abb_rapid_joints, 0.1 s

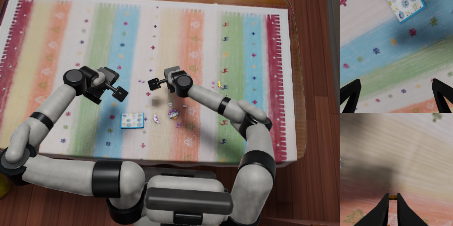R joints -46 10 -67 -83 -31 41 -67, 487 49 47, 14 8 -99, 93 33 15, 10. L joints -60 82 -64 -112 -11 -7 -70, 388 306 184, 0 0 -100, -88 48 0, 89. Camera -4 39 1221, 29 1 -96, 5 -100 0
T_ROB_R: MoveAbsJ [-46.4,10.4,-66.9,-83.3,-31.4,40.5,-66.6], vmax, fine, tool0;
T_ROB_R: g_MoveTo 10.0;
T_ROB_L: MoveAbsJ [-60.2,82.1,-63.5,-111.9,-11.0,-7.3,-70.0], vmax, fine, tool0;
T_ROB_L: g_MoveTo 88.5;

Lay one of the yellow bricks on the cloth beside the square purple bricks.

T_ROB_R: MoveAbsJ [-45.2,2.1,-65.0,-74.3,-34.3,40.1,-65.9], vmax, fine, tool0;
T_ROB_R: g_MoveTo 5.4;
T_ROB_L: g_MoveTo 90.0;
